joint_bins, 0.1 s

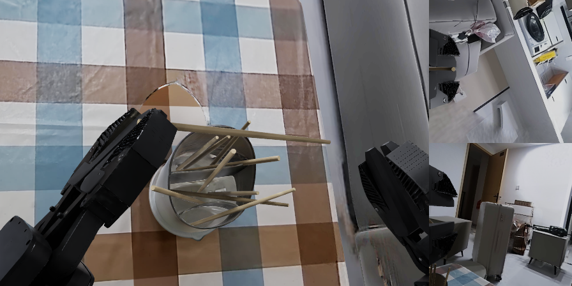R joints 28 -26 21 -119 -88 -4 11, 382 -76 348, 88 47 -1, 8 -17 -98, 22. L joints 21 28 -5 -104 84 16 -33, 412 138 344, 77 -62 12, -32 -22 92, 5. Camera 297 206 709, 25 -31 -92, -8 -95 30

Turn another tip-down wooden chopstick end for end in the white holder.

131 135 128 125 124 127 122 68 124 125 126 135 133 131 120 0
